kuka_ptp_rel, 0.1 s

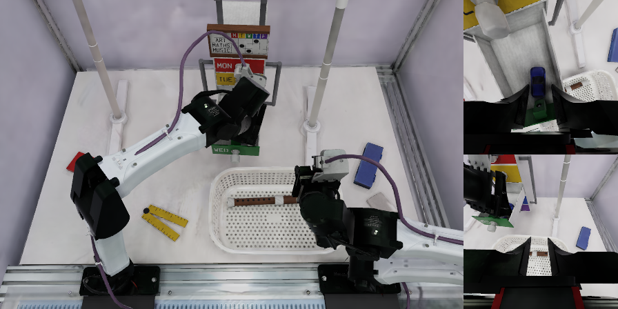R joints 76 41 36 -20 70 26, 197 -157 249, 99 7 -15, 7 -100 -4, 36. L joints -51 104 99 -46 -21 -21, 330 -15 216, 65 -23 -73, -36 -93 -3, 48. Camera -175 0 944, 51 2 -86, 0 -100 -2

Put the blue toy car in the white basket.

R: GRIP(36.3)
L: PTP_REL {A1 -0.02, A2 0.05, A3 0.12, A4 -0.04, A5 -0.01, A6 -0.01}
L: GRIP(48.5)
